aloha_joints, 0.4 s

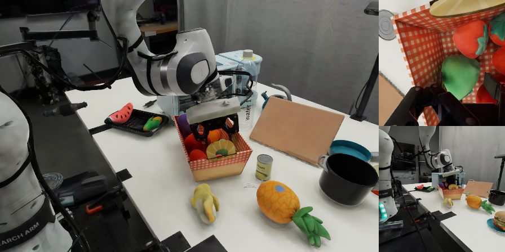R joints 19 14 -15 -142 -19 165 -33, 518 36 62, 19 -12 -97, -81 54 -23, 66. Camera 104 -456 497, 46 74 -50, 84 -55 -4
[0.340, 0.246, -0.256, -2.473, -0.324, 2.886, -0.576, 0.75]

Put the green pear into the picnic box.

[0.358, 0.002, -0.241, -2.519, -0.329, 2.681, -0.584, 1.00]
